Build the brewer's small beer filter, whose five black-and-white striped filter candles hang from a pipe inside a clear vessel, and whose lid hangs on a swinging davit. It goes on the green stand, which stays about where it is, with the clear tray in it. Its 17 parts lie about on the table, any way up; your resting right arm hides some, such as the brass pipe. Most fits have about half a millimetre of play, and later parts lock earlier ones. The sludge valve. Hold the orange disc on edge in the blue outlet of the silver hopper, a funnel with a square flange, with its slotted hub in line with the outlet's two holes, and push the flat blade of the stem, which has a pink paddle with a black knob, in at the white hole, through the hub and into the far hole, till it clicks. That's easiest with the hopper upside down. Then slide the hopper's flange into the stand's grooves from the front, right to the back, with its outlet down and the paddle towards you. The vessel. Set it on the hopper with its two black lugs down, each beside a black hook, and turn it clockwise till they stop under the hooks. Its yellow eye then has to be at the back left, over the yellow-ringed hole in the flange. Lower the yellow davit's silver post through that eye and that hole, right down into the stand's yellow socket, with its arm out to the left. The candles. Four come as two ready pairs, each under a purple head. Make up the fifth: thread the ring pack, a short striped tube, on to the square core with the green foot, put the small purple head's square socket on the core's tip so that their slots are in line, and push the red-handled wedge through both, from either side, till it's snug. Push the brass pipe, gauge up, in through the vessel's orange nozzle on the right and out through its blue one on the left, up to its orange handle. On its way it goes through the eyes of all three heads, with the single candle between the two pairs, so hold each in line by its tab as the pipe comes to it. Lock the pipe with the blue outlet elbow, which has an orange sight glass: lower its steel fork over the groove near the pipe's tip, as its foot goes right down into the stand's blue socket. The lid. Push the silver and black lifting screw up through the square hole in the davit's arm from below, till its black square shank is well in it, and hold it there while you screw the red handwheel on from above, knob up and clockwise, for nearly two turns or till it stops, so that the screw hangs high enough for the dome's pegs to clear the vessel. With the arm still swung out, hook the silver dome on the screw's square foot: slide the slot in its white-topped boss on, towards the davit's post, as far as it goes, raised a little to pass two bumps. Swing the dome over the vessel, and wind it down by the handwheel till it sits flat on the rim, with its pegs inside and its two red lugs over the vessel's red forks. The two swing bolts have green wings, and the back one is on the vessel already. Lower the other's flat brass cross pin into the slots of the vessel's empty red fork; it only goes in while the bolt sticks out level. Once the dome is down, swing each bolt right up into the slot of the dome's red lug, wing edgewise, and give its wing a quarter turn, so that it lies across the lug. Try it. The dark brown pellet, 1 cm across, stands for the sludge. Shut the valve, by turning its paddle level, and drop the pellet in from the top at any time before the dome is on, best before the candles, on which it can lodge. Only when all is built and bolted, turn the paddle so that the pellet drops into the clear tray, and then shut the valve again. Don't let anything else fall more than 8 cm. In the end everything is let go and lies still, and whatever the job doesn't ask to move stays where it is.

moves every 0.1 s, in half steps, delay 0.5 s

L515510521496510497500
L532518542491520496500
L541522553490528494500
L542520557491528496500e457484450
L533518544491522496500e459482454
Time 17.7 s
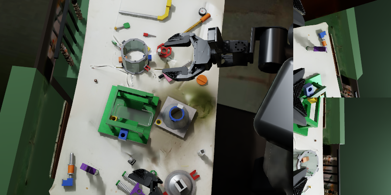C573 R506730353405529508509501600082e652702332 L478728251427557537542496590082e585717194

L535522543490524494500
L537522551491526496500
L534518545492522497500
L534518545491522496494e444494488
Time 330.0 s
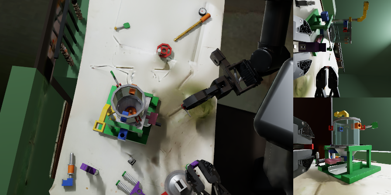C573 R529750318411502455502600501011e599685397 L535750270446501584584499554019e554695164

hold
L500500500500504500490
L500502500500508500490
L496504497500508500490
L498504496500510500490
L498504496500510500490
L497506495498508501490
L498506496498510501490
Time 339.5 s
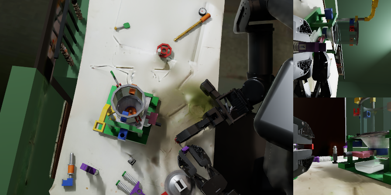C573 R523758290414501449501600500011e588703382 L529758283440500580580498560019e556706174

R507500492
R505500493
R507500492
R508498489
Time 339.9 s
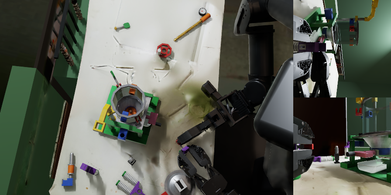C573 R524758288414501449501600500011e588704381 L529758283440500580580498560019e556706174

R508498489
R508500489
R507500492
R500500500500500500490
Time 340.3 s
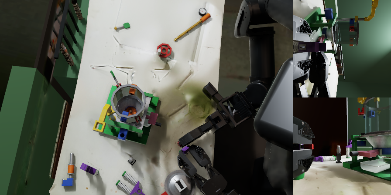C573 R525758287414501449501600500011e588705380 L529758283440500580580498560019e556706174

hold
hold
hold
R500500500500500500514 L501500502500500500514
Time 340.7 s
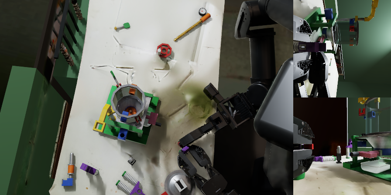C573 R526758287414501450501600501011e588705380 L529758283440500580580498560019e556706174

R500500500500500500511 L501500502500500500511
R500500500500500500509 L500500500500500500509
hold
hold
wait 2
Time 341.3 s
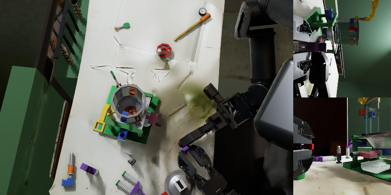C573 R526758287414501449501600501015e588705380 L529758283440500580580499560024e556706174

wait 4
R507500505 L505500493
R516500510 L512500485
R533500517 L517502480
R545500522 L519504479
R545500540508494498500 L521496476
R542496555514488497500 L523488470
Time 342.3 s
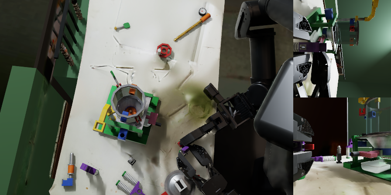C573 R526758287414501449501600501021e589705380 L529758282440500580580498560029e556706174

R532496558515488499500 L522486473
R529492557517488498507 L515492486
R528492560521486498507 L507498496
R524492560520486499505
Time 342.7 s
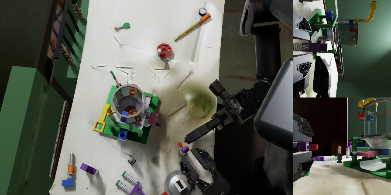C573 R532758291414502449501600502021e592703383 L532757279439500579579498561029e557705172

R524492560519486497505
R524492564521484498500
R522492561520486499500
R520492562518488500505
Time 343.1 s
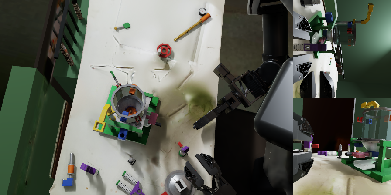C573 R539757301419508443501599512022e594693392 L535755275439500580580499561029e558702169

R524490564520486499505
R520492562520488499500
R517492563520488499505
R519490564521486501500
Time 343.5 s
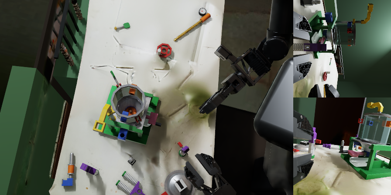C573 R545755315427519435500596529029e602674402 L535755275439500580580498561029e558702169

R513490565521488501500
R514492567521486501505
R516490571523486502500
R512490568521488501500
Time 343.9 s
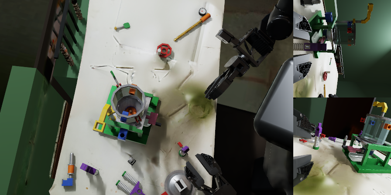C573 R551754327434530431497591542034e614660404 L535755275440500580580499560029e558702169

R513492565521486501505
R513494570522484500500
R512496563520488499500
R508498563521486501505
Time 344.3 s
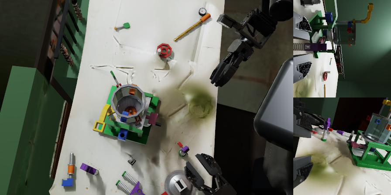C573 R556753337442539429493585552038e626650401 L535755275440500580580499560029e558702169

R509502570522484500500
R505502563518488500500e512498494
R502504562520488499505e509502495
R498506571522484500500
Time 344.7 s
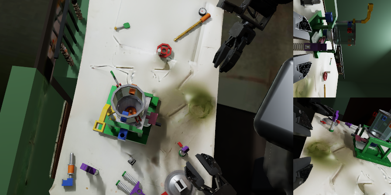C573 R560751352450552430486575565043e634644398 L535755275440500580580499560029e558702169

R494502559518486500500
R491506558520488499505
R491510565522484500500
R489508557518488500500
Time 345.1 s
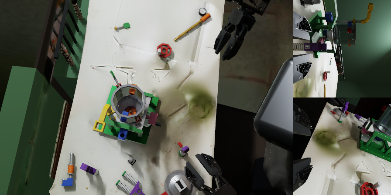C573 R562752364458562433479565573048e636642397 L535755275440500580580499560029e558702169

R489510557518488500505
R492512567522482500500
R489508557518486500500
R489508557518488500505
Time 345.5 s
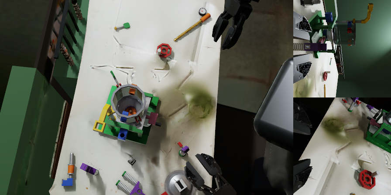C573 R562754377466572439471554579052e635642397 L535755275440500580580499560029e558702169

R492512567522484500500
R492508556518488500500
R491508554518488500505
R492514564521484498500
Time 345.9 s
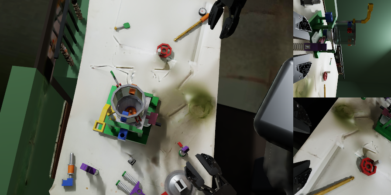C573 R561757389473580447463542583057e631643399 L535755275440500580580499560029e558702169

R491510554517488498500
R494508550515488499505
R497510551517488498500
R494508546515490499500
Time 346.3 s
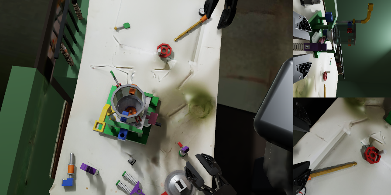C573 R560759401478587457454530584061e628644400 L535755275440500580580499560029e558702169

R495506534512492501500
R497506529509494500500
R497506526508494498500
R497504521506494499500
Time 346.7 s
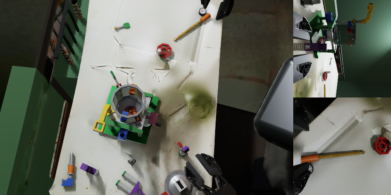C573 R559762413483593467446519582066e625645402 L535755275440500580580499560029e558702169

R499502516504496500500
R500502513504498500500
R497502513504498500500
R497504513504496500500
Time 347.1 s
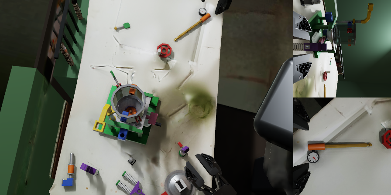C573 R558763420486596474441513580068e623646402 L535755275440500580580499560029e558702169

R498504514504496500500
R498502510
R500500504
hold
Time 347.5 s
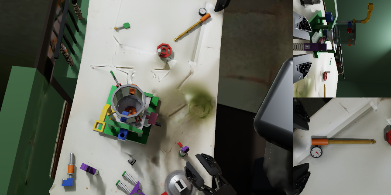C573 R558763423486596477439510578068e622646403 L535755275440500580580499560029e558702169

hold
hold
R497520495
R496536488499502498500
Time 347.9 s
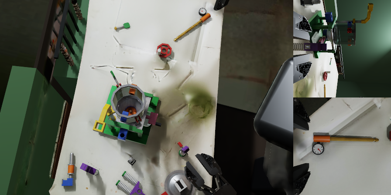C573 R557764425487597479437508577068e622647403 L535755275440500580580499560029e558702169

R499540480
R501532488
R504520494
R504516494
R502518495
R501518493499502498500
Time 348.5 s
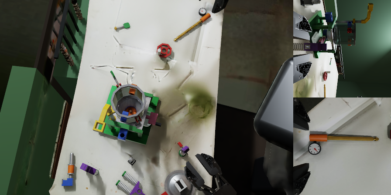C573 R556768423487597479437508578068e620648404 L535755275440500580580499560029e558702169

R503516496
R503516496
R503518496
R502514495
